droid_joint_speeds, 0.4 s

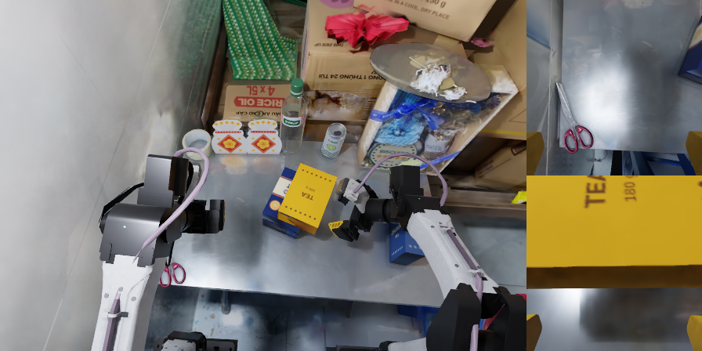R joints -2 96 65 -40 -43 -61, 357 -129 129, 27 68 -68, 92 -38 -2, 94. L joints -4 74 90 -79 -3 -3, 277 222 282, 45 3 -89, 1 -100 -2, 93. Camera 53 52 866, 47 3 -88, 5 -100 -1

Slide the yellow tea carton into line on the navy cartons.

[0.00, 0.00, 0.00, 0.00, 0.01, 0.01, 0.00, 0.01, 0.00, 0.00, 0.00, 0.00, 0.00, 0.00]
